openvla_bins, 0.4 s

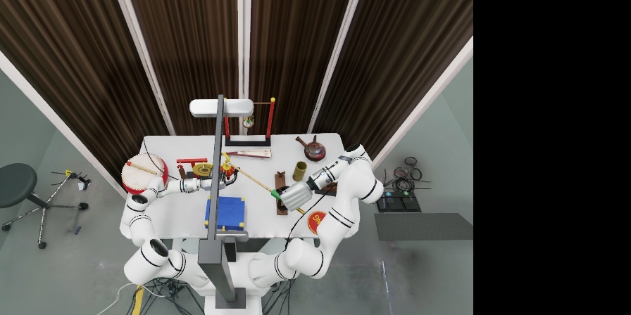R 173 156 1025, -25 27 93, -67 65 -37, 19, tips -9 96 113, -26 114 144, -23 74 84, -38 78 71, -54 82 61. L -50 51 1217, 46 -68 56, 89 39 -26, 87, tips -3 78 136, 9 150 151, 15 79 82, 32 81 74, 49 84 68. Camera 1309, -2 -53 -85

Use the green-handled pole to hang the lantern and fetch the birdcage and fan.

128 128 128 128 128 128 0 128 128 128 128 128 128 128 128 128 128 128 128 128 128 128 117 143 116 127 128 128 233 128 128 128 128 128 128 128 128 128 128 128 128 128 128 128
